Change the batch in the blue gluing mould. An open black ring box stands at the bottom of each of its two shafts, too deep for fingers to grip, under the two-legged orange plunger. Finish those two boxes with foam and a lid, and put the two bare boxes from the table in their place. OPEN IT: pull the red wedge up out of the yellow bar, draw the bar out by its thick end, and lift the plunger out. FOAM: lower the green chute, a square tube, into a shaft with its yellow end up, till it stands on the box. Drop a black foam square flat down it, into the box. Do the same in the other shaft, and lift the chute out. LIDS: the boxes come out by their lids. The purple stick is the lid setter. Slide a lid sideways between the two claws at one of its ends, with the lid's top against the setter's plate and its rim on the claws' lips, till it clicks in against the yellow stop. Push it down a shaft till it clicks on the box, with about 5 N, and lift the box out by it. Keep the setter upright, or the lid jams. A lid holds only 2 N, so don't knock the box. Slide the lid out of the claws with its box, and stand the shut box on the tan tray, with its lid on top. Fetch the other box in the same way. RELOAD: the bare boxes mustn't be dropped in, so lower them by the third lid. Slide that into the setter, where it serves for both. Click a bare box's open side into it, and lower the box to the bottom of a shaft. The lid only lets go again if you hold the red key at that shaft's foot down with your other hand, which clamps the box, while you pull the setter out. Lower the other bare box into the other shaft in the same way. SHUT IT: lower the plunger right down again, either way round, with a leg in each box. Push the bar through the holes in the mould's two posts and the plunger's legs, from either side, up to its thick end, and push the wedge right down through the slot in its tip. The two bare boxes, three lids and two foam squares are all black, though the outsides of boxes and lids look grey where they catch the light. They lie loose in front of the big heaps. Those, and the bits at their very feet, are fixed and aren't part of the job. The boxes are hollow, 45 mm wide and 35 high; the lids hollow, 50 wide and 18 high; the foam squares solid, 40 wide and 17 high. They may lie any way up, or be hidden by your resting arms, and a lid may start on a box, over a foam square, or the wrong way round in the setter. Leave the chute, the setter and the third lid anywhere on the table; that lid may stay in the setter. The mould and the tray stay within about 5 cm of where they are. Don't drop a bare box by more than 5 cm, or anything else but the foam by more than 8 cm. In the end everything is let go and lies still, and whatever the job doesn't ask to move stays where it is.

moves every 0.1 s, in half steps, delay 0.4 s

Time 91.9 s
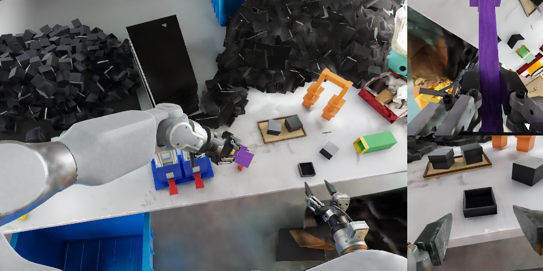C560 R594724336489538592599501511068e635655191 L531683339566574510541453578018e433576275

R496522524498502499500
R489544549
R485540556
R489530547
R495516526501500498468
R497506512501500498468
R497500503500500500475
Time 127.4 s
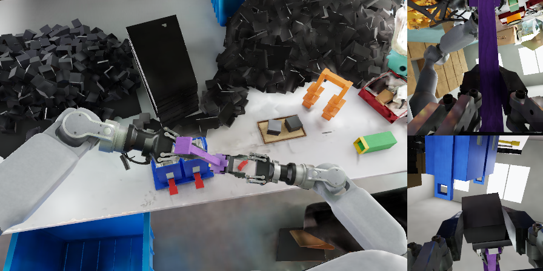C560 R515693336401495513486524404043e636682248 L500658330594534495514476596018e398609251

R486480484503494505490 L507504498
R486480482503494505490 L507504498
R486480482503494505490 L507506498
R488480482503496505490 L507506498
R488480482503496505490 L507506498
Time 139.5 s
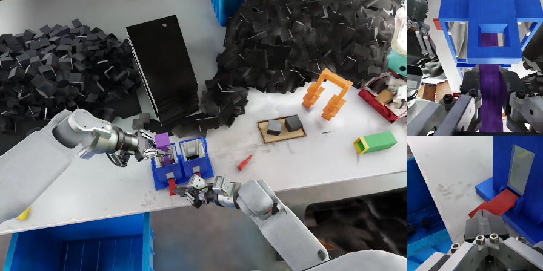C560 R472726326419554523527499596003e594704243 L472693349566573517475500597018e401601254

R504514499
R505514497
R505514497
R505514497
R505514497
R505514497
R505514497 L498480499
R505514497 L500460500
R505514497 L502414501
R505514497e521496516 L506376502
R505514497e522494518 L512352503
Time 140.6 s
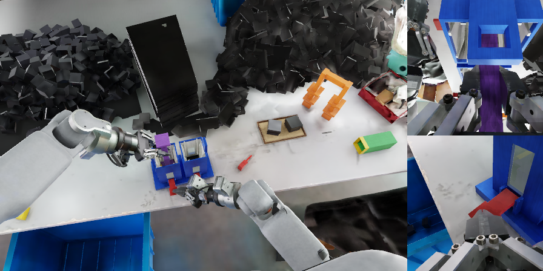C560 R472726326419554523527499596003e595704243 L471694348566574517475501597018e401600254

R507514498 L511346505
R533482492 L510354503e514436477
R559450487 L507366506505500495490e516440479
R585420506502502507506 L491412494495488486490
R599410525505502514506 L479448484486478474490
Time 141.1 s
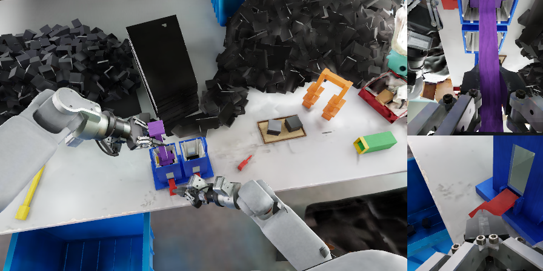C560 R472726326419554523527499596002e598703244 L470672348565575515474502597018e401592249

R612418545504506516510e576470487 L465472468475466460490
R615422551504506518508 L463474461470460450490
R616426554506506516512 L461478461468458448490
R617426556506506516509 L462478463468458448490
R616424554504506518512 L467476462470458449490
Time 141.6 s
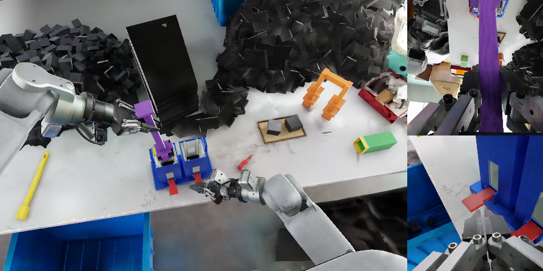C560 R489712327416550522527502596007e609699242 L468651345572567518465514592018e400586240

R617428556504508518508 L465476462471456447490
R615430558504508518512e548470500 L467476460469456446490
R615430558504508518508e551466510 L467478460468458448490e496540391
R618436561503508511511 L469478463468458448490e505542389
R618436563501508511507 L464480463470458449490
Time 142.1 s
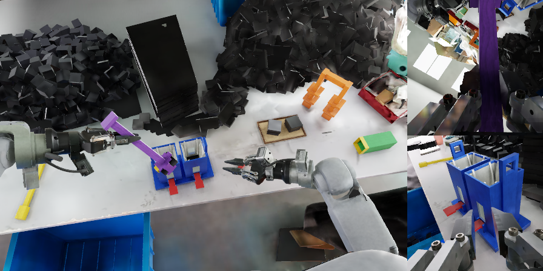C560 R516693339410536526529504596023e621693240 L457648335586537535449559563018e391599218

R616440570500510506509 L459490466470458449490
R616444577499510502506 L457496474470458449490
R615452581499512496507e568434549 L453512483470458449490
R615458587496512493505e578418550 L447522490470458449490
R613476588492512483505 L440542498470456449490
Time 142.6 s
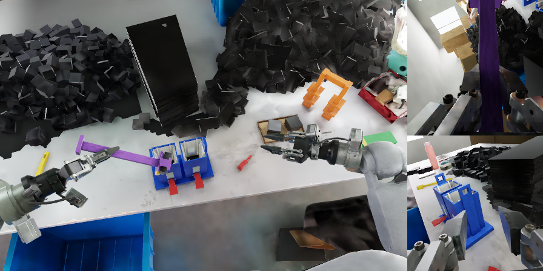C560 R544678352408525531533507594038e631686243 L447647325578513562468593521018e391613190

R612484592491514481500 L437550504470456449490
R607486595490514475500 L437566512468456450490
R604494598489516472500e561372566 L435576520468456450490
R602496600488516468500e557352567 L436586524468458450490
R606508599485516463500 L434592528466458449490
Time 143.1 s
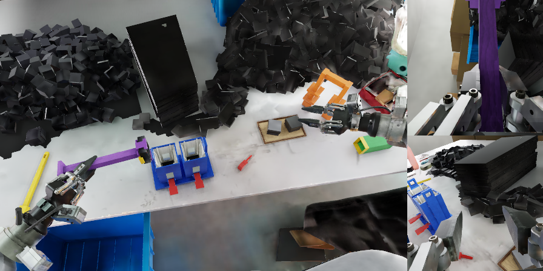C560 R573671371413533537542509590046e645670255 L433655322551504586514598488018e399627170

R604506600485516465500 L433592532466456449490
R607502601486516467500 L433590532467456452490
R609502602486518467500e455482606 L435592532467458452490
R611496611486518467500e436498624 L433594532465458451490
R578500594492514477500e444496601 L429598535465458451490
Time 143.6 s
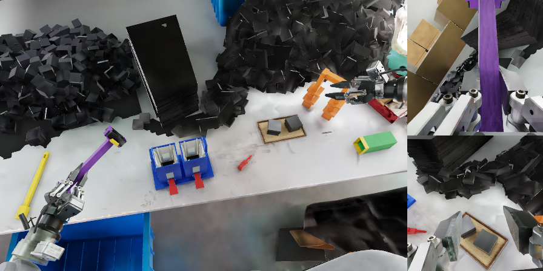C560 R598672394431559542555506583047e655643272 L417677327518516597564573476018e397624174

R549508571496510484500e458492572 L424598536467456452490
R516498540501506496500 L421596539468458456490
R503496513 L423596541470460457490
R500492506 L441584534483474473490
R499492504 L458576524491486487490
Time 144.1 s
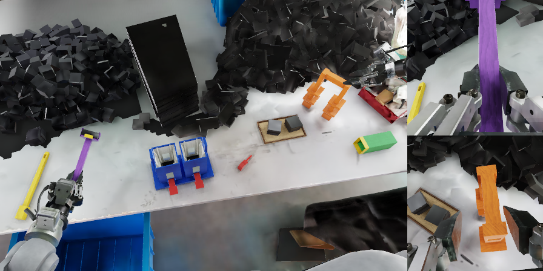C560 R618678409449576540563502577047e649637289 L403700333496541591594533489018e390613195

R499492504e507482496 L478560511495492495490
R499492504e507480496 L489536511
R506496502 L497510512502498499529
R498496501 L498504506500500500529
R498498501 L498496506502500501525
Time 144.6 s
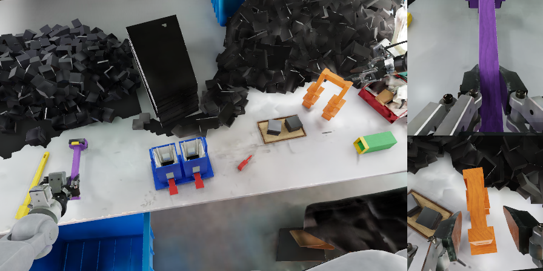C560 R620679414451577541565501576047e647636294 L389727340489563577599502513018e389612220

L498492508502500499509
L498492508
L496492507
L496492507
L498492508
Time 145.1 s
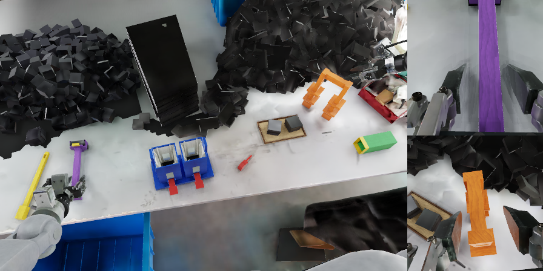C560 R620678414451577542565500576047e648634293 L388731340488563577599502513044e389614224

L499494504
L499496502
hold
hold
hold
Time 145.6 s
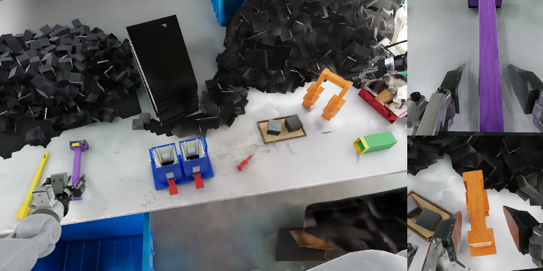C560 R620678414451577542565500576047e648634293 L388730341489563577599502513046e389614223

R481526507 L503466482
R463554515499500498500 L505434466
R458566511 L491416450492502500500
R464558509 L478416442486506498500
R484532504500498500461 L441424441476508498500
R492516500500500500461 L416442436465510499500
R499506498500500500471 L390464437463510500500
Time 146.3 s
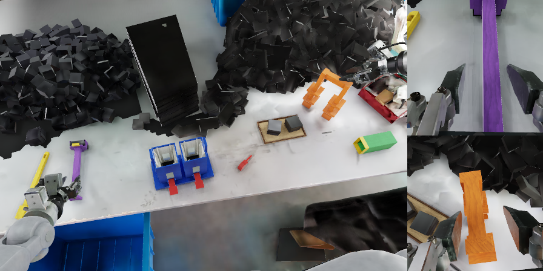C560 R617683417452577542566499575047e647636294 L387722336489564576599502513046e388611214

R499502498498500499490 L383486435461510500505
R499502498498500499490e504488501 L384522430458510501505
R500502500500500500490e504486499 L387538434462508502500
L408546440468506502500e506462595
L425540449474504503500e508472587
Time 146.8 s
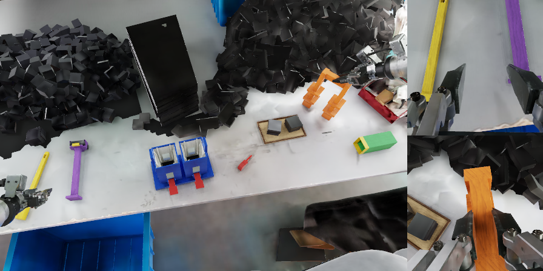C560 R614689418452577542565499576020e645638295 L372710319498584555600501502046e390607200

L454520469484504504500
L479510486493500502500
L495504495
hold
hold
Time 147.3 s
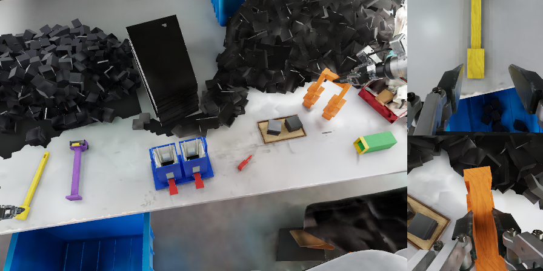C560 R614689418452577542565499576020e646637295 L352717306501595531600501494050e390599218

hold
hold
hold
R498462499 L498534506
R498420499 L497568512
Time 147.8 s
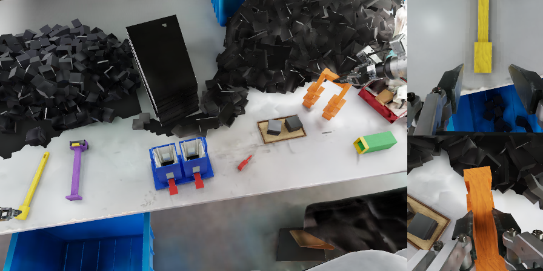C560 R614689418452577542565499576020e646636295 L350717305501596530600501494050e391599220

R479376492501496502490 L499572510
R461354490503492503490 L497556510
R428372474505486503490 L497528510502500501461
R404390464505482503490 L499508504502500501461
R390410448503478503490 L497498503502498501470
R388414447503478503490e519410484 L499498502502500501488e502492507
R399422444502478499490 L501498502501500498488e504492509
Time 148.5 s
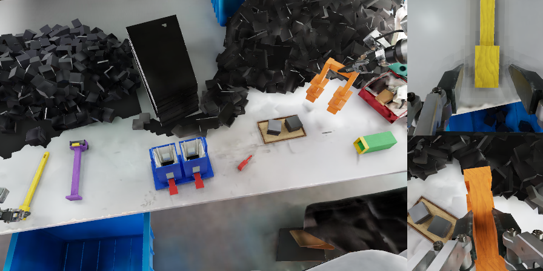C560 R609670414452579538563500578020e646631296 L350730307501596529600501493046e391604227

R396420441501478496490e506388487 L500500500500500500488
R379412434502474499490e496388493
R372408430502474499490e486390496
R364412426502472499490e479398501
R372422430502472499490
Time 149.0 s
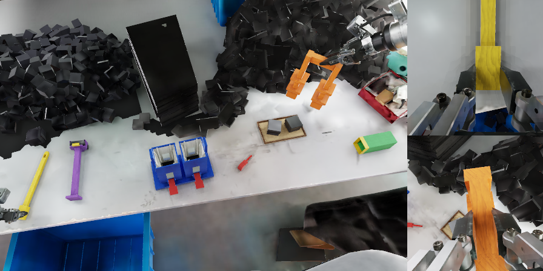C560 R584653404444577530548501587020e648617295 L350731308501596530600501493024e391604229

R380442437502474499490
R381454441502476501490
R376466438502476501490 Le503492511
R376472436502474501490 Le503492511
R375482433502474501490
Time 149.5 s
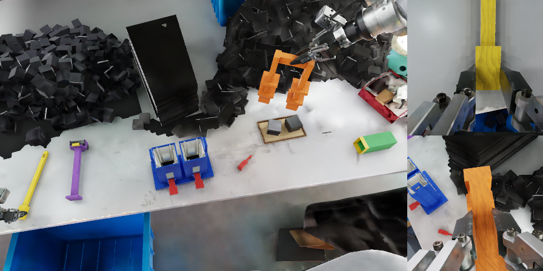C560 R555637388440578518529501596020e644597296 L350731308500595530600502494024e391604229

R373488435502474501490
R373500433500472500490
R373506433499472502490e434464536
R373510433499474502490e430464535
R377512434500474500490
